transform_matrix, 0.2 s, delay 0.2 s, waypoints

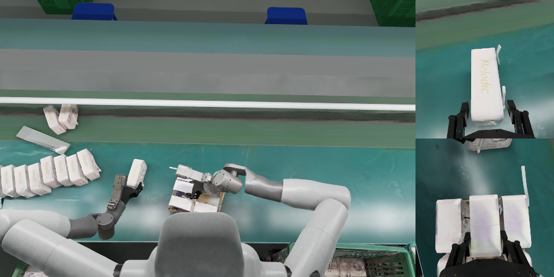R 331 53 152, 14 53 -83, 97 -26 0, 42. L 373 307 76, 80 -16 -58, -20 -98 0, 60. Camera 22 1 1258, 44 -1 -90, 1 -100 2
right matrix: 0.218 0.965 0.144 0.331 0.806 -0.262 0.532 0.053 0.551 0.000 -0.835 0.152; gripper: 0.042
left matrix: 0.567 -0.196 0.800 0.373 -0.115 -0.981 -0.159 0.307 0.816 -0.001 -0.578 0.076; gripper: 0.060

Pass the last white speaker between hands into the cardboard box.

right matrix: 0.226 0.963 0.145 0.329 0.800 -0.269 0.537 0.055 0.556 -0.005 -0.831 0.127; gripper: 0.000
left matrix: 0.567 -0.193 0.801 0.373 -0.112 -0.981 -0.156 0.307 0.816 -0.001 -0.578 0.076; gripper: 0.000
